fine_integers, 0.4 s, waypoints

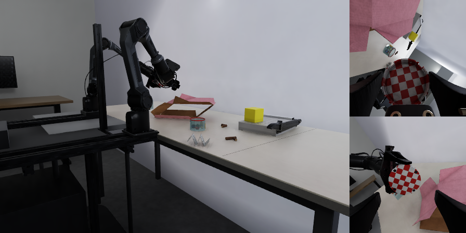R 274 -76 226, 49 86 -10, 74 -48 -47, 99. L 313 2 225, 15 -93 -34, 52 -21 82, 81. Camera -471 -1174 271, 58 79 -18, 80 -60 -1
27356,-7575,22550,-17453,-4972,-11790,9859,31290,194,22459,18143,6300,-2287,8075

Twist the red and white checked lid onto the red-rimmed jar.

30311,-1746,22653,-17294,-5302,-11881,9980,31124,107,22402,18144,6232,-2330,7034
